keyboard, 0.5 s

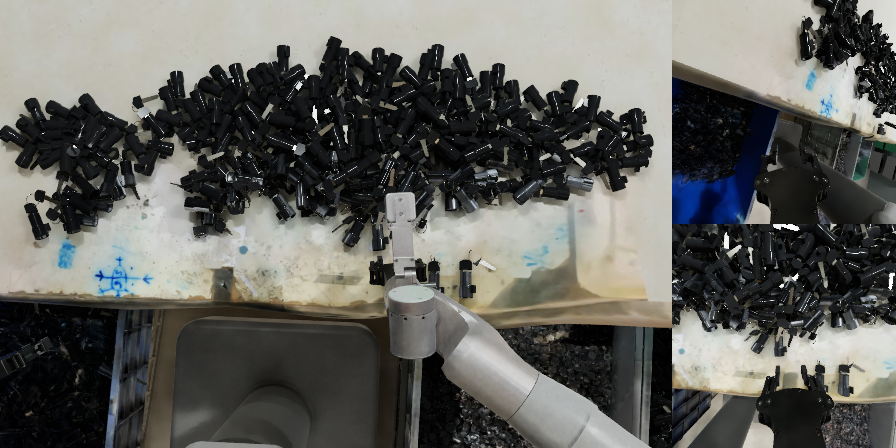R 86 1237 41, -2 94 34, 100 0 5, 39. L -506 1265 -99, 43 82 38, 80 -54 26, 42. Camera 1292, -1 100 8, 100 1 0

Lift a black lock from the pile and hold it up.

R> a8 r1 w7 q1 L> d5 r17 w5 i1 e2 l2
